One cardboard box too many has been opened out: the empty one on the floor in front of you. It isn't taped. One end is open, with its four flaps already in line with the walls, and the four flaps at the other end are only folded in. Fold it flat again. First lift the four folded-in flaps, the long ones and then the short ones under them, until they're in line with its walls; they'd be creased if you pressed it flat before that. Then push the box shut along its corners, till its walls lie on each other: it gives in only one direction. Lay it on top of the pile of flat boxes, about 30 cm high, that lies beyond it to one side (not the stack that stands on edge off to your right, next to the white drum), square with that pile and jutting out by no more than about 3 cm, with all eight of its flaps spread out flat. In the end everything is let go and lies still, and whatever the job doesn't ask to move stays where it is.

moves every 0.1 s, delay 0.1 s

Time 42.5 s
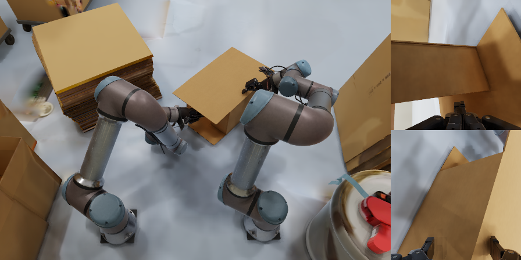C554 R564754485437576516426435519076 L516776475587539531463592487001

L524501507
L524501507
L525501507
L525501507
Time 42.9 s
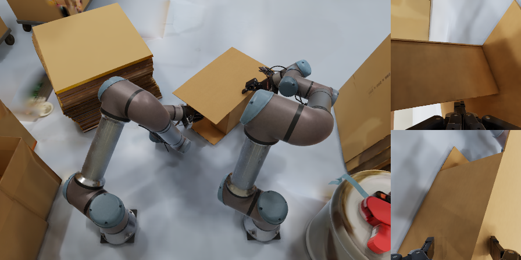C554 R564754485437576516426435519076 L521776477587539530463592488001

L521501506
L515501504
L510501502
L506501500
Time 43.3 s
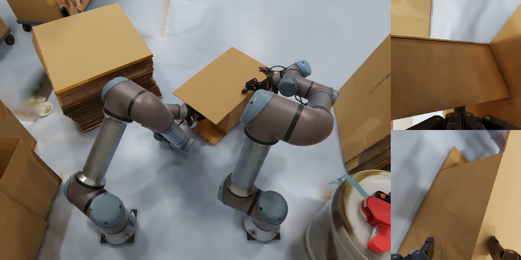C554 R564754485437576516426435519076 L526776479587539530463592488001

L503501500
L498501494
L493501490
L489501485
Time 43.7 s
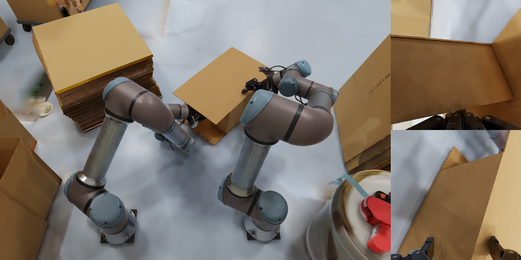C554 R564754485437576516426435519076 L527777479587539530463592488001

L486499482
L484498481
L487497485
L488497484
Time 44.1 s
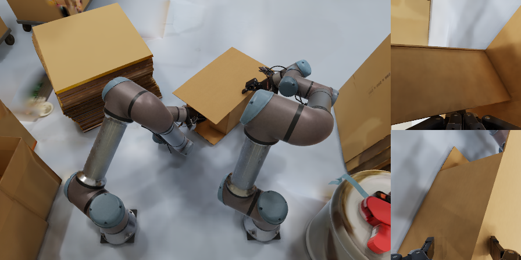C554 R564754485437576516426435519076 L524777475587539530463592488001

L489497482
L489498480
L490498478
L492498483
